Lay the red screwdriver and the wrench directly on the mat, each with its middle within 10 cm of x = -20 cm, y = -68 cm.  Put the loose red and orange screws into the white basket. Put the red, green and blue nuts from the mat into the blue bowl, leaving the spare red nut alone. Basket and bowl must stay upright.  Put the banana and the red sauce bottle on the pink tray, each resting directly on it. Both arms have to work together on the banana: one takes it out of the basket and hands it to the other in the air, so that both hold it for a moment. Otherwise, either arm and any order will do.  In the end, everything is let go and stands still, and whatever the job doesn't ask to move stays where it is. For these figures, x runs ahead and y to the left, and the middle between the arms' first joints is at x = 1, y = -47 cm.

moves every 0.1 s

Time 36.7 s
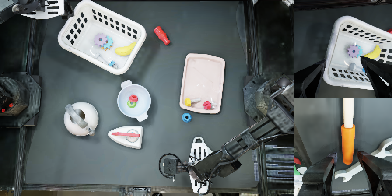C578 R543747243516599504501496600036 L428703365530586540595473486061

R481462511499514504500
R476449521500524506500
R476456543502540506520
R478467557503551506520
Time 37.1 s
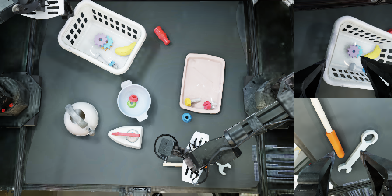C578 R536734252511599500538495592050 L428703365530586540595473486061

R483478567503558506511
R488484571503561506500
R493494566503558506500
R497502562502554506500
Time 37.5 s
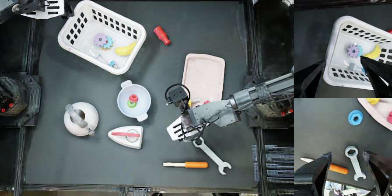C578 R531731275504600498592497540056 L428703365530586540595473486061

R501511545502538504500
R503515531502526502500
R504510515501512501500
R504505507501504500500
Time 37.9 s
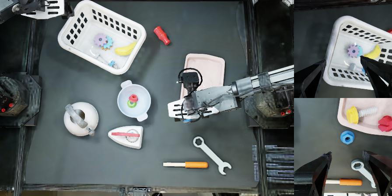C578 R531734284500600499600500510056 L428703365530586540595473486061

R503502504
R503501503
R503501503
R502501502
R502501502
R502501502
R502501501
R502500502
R502500502
R501500502
R502500502
R502501502
R502500502
hold
R502501502
R502500502
R501499502
R502500502
R502508500500499500500
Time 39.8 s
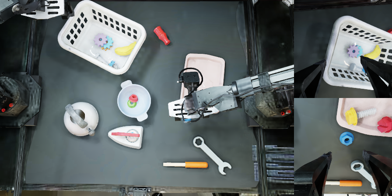C578 R532735285500600499600500510056 L428703365530586540595474486061

R503517499
R504530499500498500500
R506541499
R506533499
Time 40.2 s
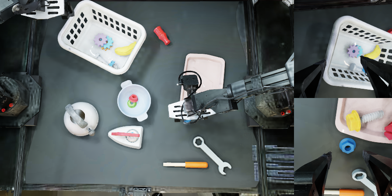C578 R532744285499600499600501509056 L428703365530586540595474486061

R505521499
R504511499500498499460
R504506499500498499460
R504504499500498498460
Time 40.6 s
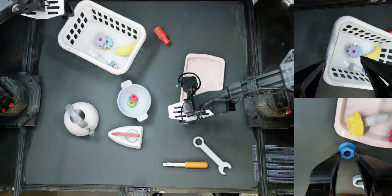C578 R532747285499600499599501510023 L428703365530586540595474486061

R504503499500499498477
R504503499500499498477
R504503500500499498477
R503503499
R504503500
R504503500
R504503500
R504503500
R503503499
R504503500
R503503500
R503503500
R493493501500500501490
R483483503500501503490
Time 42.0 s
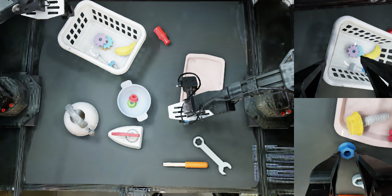C578 R531747285499600498600501510023 L428703365530586540595474486061

R467466506499503505490
R456452508499503507490
R447447511499504507490
R442448514499505507490
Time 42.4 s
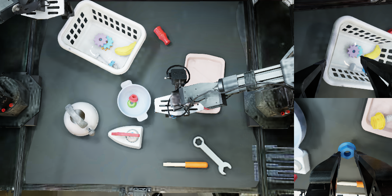C578 R516732287493600498600507505023 L428703365530586540595474486061

R439458519499506508490
R436469522500506508490
R438490525500505508490
R439506527500505508490
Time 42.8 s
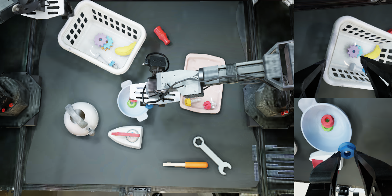C578 R495725294484599498599516497023 L428703365530586540595474486061

R451523524501504507490
R462532520501503506490
R479533510501501503490
R490530505
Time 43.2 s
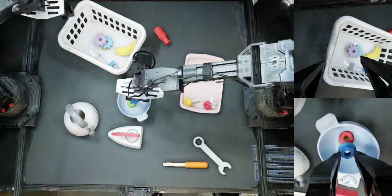C578 R484737300480598499598520493023 L428703365530586540595474486061

R495520501
R499513500
R500506501500499500514
R501504500500499499512
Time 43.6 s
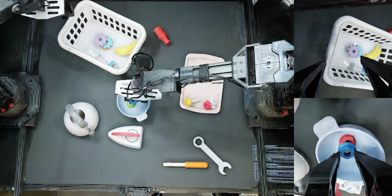C578 R483740300479598499597521493029 L428703365530586540595474486061

R502504500500499499509
hold
hold
hold
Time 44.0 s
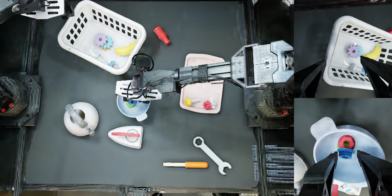C578 R483741300479598499598521493034 L428703365530586540595474486061

R504487500 L506501499500505501500
R507473500 L512503498500509502500
R518454498500499500500 L525507494500521505500
R528440496500500499500 L536510490501531508500
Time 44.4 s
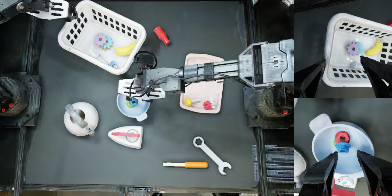C578 R488734300482598499598518494034 L432705364532588535593478470061

R542440496500499496527 L548516484501541509495
R552445496501499493527 L555521480501548508495
R558456496501499492515 L559529476501548506500
R562466495501499492500 L561535475501546504500
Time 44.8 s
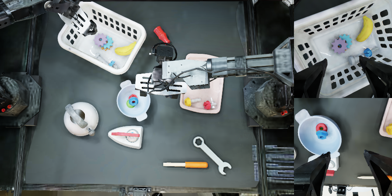C578 R506717299491600499599509494060 L450715357537592516562488422057

R556483496500499493500 L557540475502540502500
R550496497500500493500 L553542476501534501500
R535504498500500495500 L540534481501524500500
R524506497500499497500 L529524485501517499500
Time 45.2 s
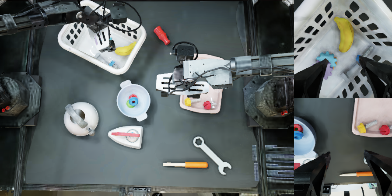C578 R522716298499600499600501495060 L465729350537593501527491404057

R512504498 L517510492500508498500
R505500499 L510501496500503498500
R502498499 L506496499
R501498498 L506495498
